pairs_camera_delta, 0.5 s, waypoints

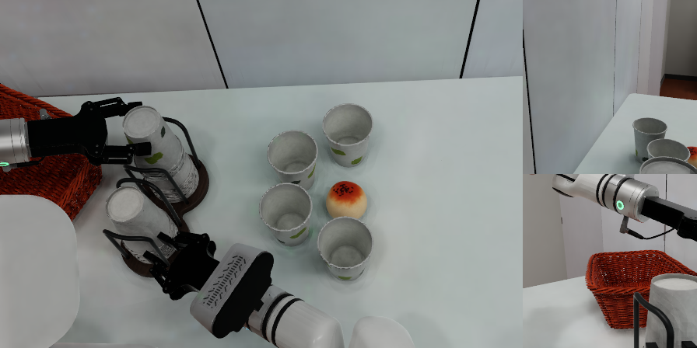R -133 101 784, -75 -29 59, 55 -77 32, 24. L -167 -61 792, 95 -12 30, 27 83 -50, 62. Camera 806, -15 -48 -87

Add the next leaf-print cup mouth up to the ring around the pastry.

R: position x=-6 y=-2 z=+4 rotation rx=+0.0 ry=+0.2 rz=+0.0 grip=+1 | L: position x=+6 y=-2 z=+0 rotation rx=+0.1 ry=+0.1 rz=+0.1 grip=+1
